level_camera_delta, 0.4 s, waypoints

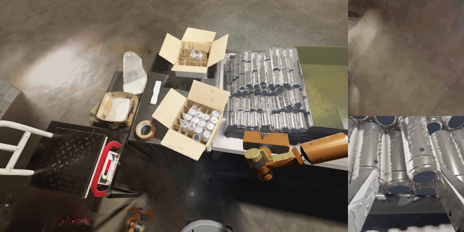R 342 706 248, 40 53 74, 91 -35 -24, 38. L -347 1211 -149, 3 99 11, 99 -2 -11, 84. Camera 801, -11 90 43, 99 12 0

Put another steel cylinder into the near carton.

R515495502505489486499 L500500500500500500500
